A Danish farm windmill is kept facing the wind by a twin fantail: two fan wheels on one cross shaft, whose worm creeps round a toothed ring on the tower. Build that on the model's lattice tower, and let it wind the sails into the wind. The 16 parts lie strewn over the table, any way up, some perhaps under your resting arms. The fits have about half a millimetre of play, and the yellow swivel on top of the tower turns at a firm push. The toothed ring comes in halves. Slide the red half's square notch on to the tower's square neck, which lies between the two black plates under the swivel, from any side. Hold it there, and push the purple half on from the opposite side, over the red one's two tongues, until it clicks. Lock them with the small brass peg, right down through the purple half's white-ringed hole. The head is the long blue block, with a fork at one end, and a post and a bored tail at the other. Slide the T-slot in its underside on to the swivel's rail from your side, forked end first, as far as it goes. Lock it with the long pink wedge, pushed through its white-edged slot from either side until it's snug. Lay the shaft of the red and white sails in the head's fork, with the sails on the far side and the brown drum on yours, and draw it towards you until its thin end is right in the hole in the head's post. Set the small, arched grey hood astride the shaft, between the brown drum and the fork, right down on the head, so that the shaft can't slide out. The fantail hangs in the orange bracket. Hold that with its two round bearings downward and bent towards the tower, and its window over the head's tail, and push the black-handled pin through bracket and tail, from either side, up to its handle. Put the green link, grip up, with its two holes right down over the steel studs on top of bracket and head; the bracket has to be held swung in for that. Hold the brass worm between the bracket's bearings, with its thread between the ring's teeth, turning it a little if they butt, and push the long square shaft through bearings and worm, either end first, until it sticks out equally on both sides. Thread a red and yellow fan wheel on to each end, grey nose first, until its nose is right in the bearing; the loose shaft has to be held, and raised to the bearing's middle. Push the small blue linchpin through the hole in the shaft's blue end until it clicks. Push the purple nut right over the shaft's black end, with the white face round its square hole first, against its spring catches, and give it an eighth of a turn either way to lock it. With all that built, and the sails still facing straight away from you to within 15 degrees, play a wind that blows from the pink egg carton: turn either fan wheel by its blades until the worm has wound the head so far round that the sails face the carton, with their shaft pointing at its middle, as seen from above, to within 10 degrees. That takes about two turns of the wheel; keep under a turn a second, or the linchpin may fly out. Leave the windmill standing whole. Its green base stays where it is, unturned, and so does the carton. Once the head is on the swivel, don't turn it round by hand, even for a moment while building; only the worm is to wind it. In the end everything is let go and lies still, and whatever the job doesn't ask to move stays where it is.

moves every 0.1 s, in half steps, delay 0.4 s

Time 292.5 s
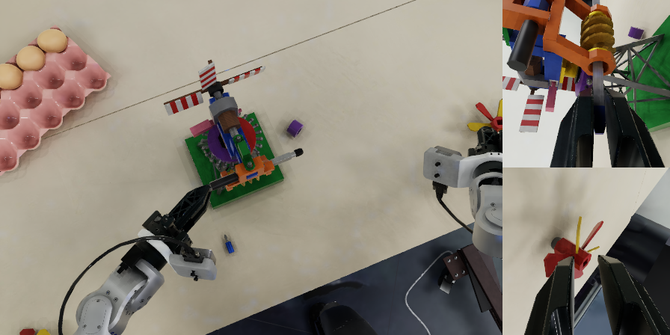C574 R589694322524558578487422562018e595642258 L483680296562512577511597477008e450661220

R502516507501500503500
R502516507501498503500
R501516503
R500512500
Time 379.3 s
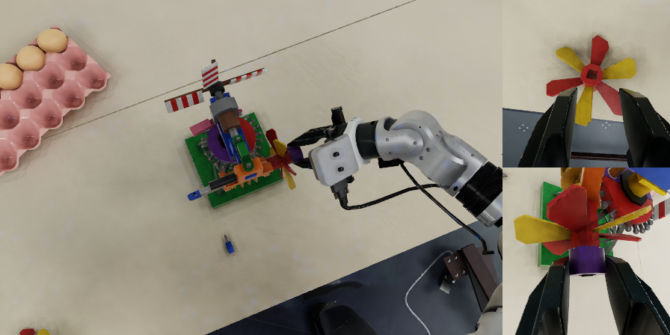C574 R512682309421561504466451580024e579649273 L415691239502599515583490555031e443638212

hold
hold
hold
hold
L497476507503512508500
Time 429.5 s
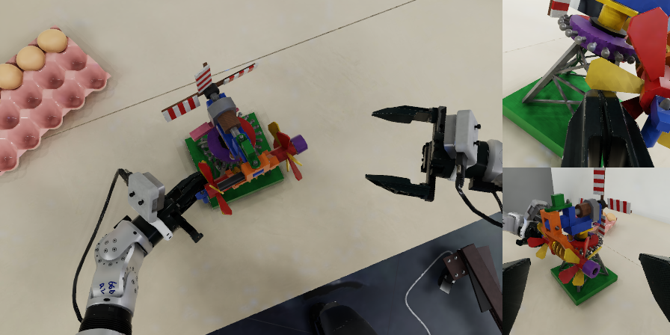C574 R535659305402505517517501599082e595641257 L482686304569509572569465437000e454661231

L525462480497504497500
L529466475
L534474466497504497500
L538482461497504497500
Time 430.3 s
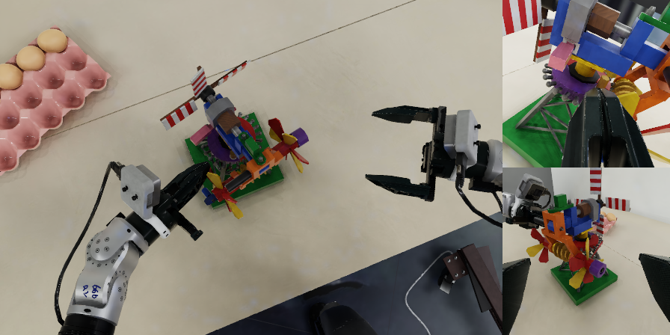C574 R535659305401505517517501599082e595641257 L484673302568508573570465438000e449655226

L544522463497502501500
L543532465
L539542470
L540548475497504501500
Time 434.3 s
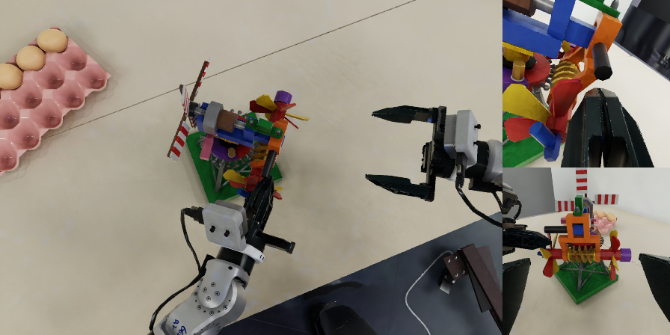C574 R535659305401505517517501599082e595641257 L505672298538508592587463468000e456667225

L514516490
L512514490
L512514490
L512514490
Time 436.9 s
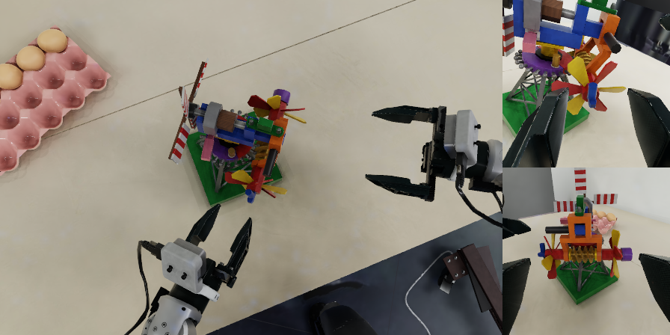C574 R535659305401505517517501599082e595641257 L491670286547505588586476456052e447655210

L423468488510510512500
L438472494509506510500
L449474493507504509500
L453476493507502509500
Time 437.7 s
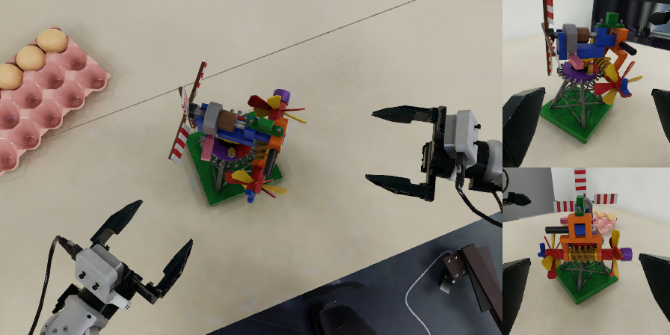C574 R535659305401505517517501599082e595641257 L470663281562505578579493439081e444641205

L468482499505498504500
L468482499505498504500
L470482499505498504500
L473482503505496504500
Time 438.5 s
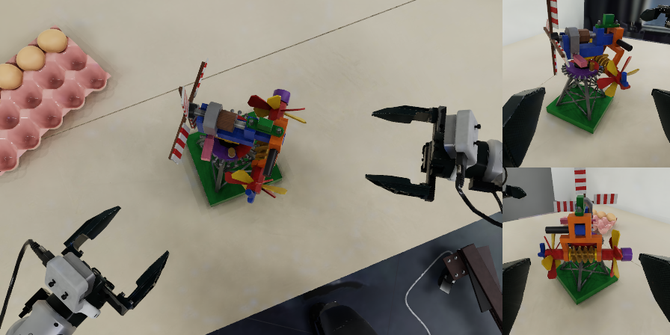C574 R535659305401505517517501599082e595641257 L464661278566506575575497434081e444638204

L483486506506494502500
L488488504504496501500
L492492503
L497496501
hold
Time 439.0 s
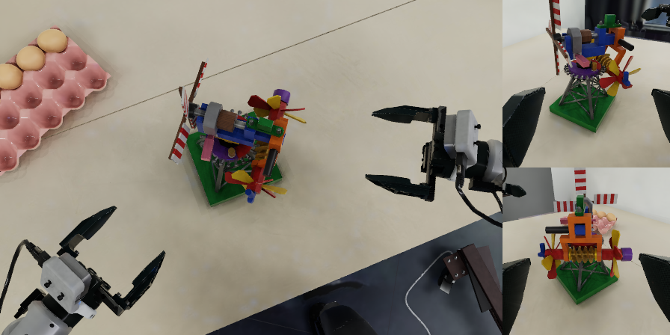C574 R535659305401505517517501599082e595641257 L463660278565506575576499435081e444638204

hold
hold
hold
hold
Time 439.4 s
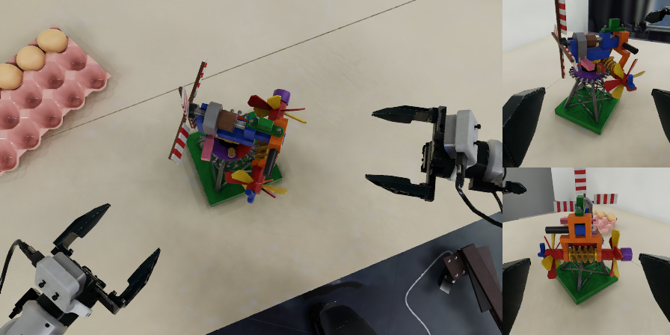C574 R535659305401505517517501599082e595641257 L462659279564506576576500435081e444637204

hold
hold
hold
hold
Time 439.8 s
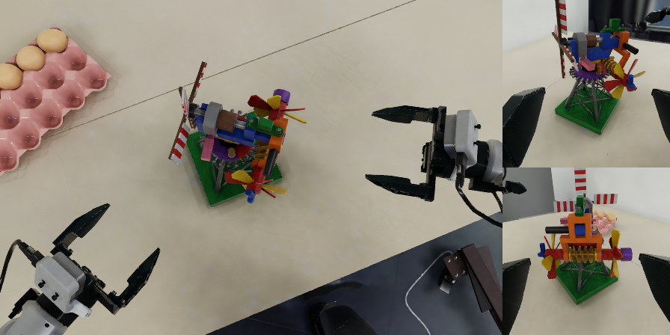C574 R535659305401505517517501599082e595641257 L462659279564506576576500436081e444637204

hold
hold
hold
hold
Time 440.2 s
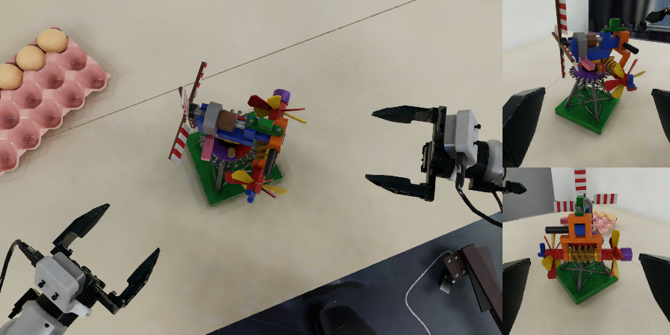C574 R535659305401505517517501599082e595641257 L462659279564506576576500436081e444637204

done
